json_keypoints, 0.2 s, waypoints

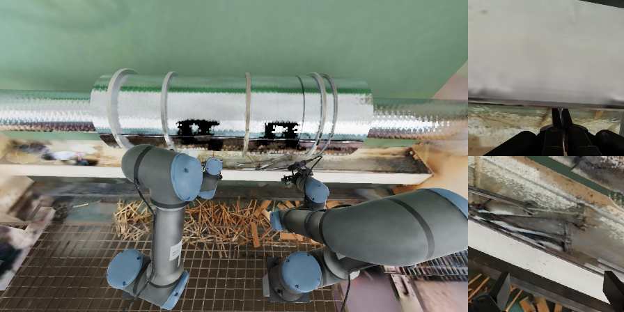R 459 -378 131, 74 0 -67, 28 -91 31, 87. L 596 73 38, 65 15 -74, -20 98 2, 3. Camera -103 -60 942, 64 0 -77, 1 -100 2
{"right": {"points": [370.3, -377.8, 211.9, 444.3, -329.3, 114.8, 474.1, -426.7, 147.9]}, "left": {"points": [518.2, 55.2, 127.0, 593.9, 84.6, 37.9, 598.6, 61.8, 37.4]}}

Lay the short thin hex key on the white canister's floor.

{"right": {"points": [370.4, -378.1, 212.4, 444.4, -329.4, 115.3, 474.2, -426.9, 148.2]}, "left": {"points": [498.1, 71.9, 147.9, 586.7, 95.0, 69.7, 589.5, 75.2, 69.6]}}
